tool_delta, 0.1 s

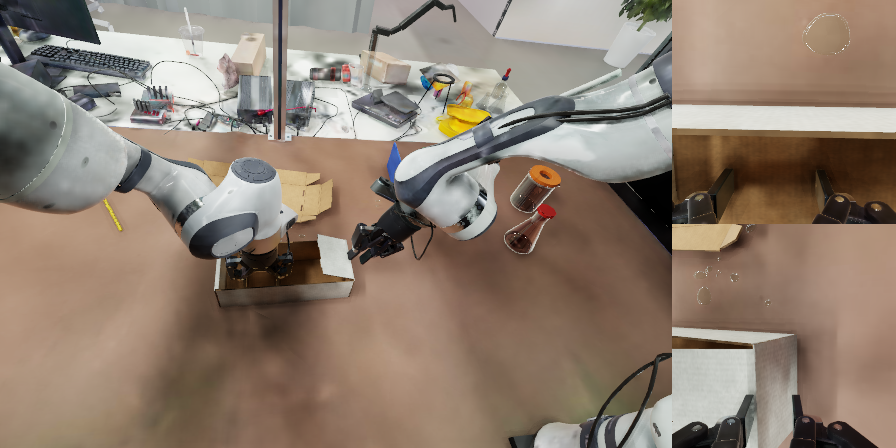R 135 635 440, -50 86 -9, 86 50 12, 34. L -86 709 397, -1 100 0, 99 1 16, 70. Camera 717, 10 76 64, 99 -13 0

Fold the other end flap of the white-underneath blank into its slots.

R494473511481500499512 L499503520500501500501
